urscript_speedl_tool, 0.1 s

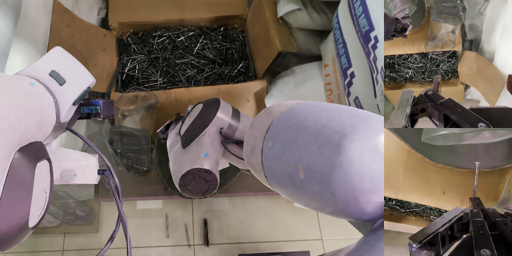R -24 784 346, -12 72 68, -93 16 -34, 2. L -202 529 252, -1 89 46, -100 0 -3, 88. Camera 1030, 1 93 37, 100 -1 0

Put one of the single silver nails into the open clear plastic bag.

speedl(in_tool([0.045, -0.015, 0.066, 0.05, -0.01, -0.04]), a=5) # right
rq_move(254) # right
speedl(in_tool([0.000, 0.000, 0.000, 0.00, 0.00, 0.00]), a=5) # left
rq_move(0) # left
